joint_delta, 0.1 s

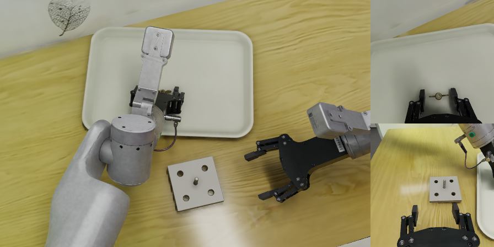R joints 13 57 -45 -85 34 -16 59, 318 -136 74, 3 91 -41, 100 -3 0, 60. L joints -26 7 47 -74 -36 41 18, 531 -30 21, 63 -32 -71, -46 -89 0, 45. Camera 120 55 885, 36 -12 -92, -30 -95 0

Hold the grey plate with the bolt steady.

R500500500500500500500501 L500500500500500500501503
